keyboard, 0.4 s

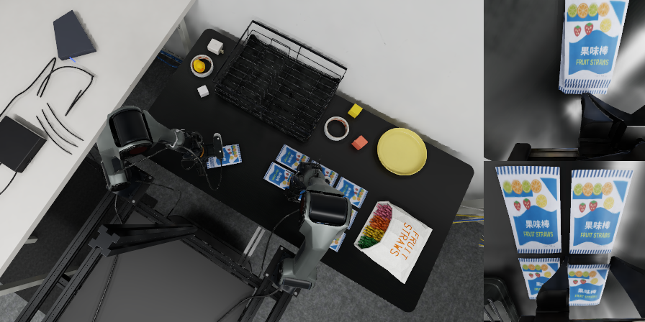R 192 1062 140, 0 100 -1, -50 -1 -87, 72. L -148 1063 236, 8 100 2, 16 0 -99, 0. Camera 1081, 0 98 21, 100 0 0

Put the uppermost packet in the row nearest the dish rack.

R> s1 z12 L> a1 w1
